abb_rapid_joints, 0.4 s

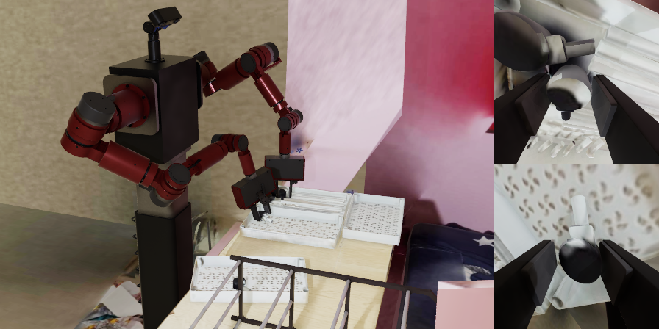R joints 146 -114 18 58 37 -85 -75, 394 -13 29, 22 17 -96, -49 -83 -26, 40. L joints -33 111 88 -83 -16 -39 66, 415 186 28, 0 0 -100, 95 31 0, 39. Camera 938 -1681 851, -32 88 -34, 94 34 0
T_ROB_R: MoveAbsJ [146.4,-114.5,17.8,58.2,37.1,-84.9,-74.6], vmax, fine, tool0;
T_ROB_R: g_MoveTo 40.5;
T_ROB_L: MoveAbsJ [-33.2,110.6,88.4,-83.4,-15.7,-39.1,65.6], vmax, fine, tool0;
T_ROB_L: g_MoveTo 38.9;

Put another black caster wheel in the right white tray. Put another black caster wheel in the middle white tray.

T_ROB_R: g_MoveTo 26.4;
T_ROB_L: g_MoveTo 22.5;
